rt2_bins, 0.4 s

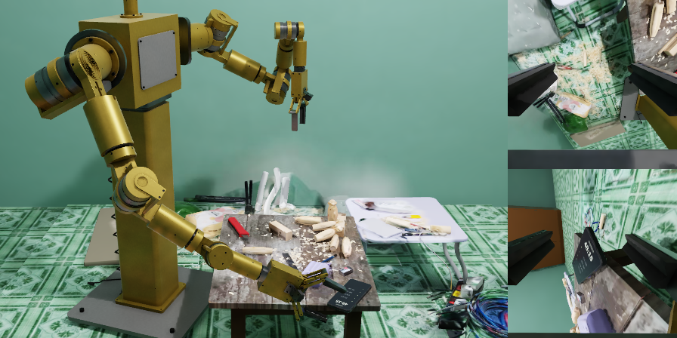R 686 -264 313, 81 36 -47, -43 -19 -88, 89. L 364 480 583, 1 0 -100, -2 -100 0, 91. Camera 930 -1618 1207, -32 88 -34, 94 34 0

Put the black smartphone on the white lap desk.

0 131 130 127 128 128 128 1 128 128 128 128 128 128 0
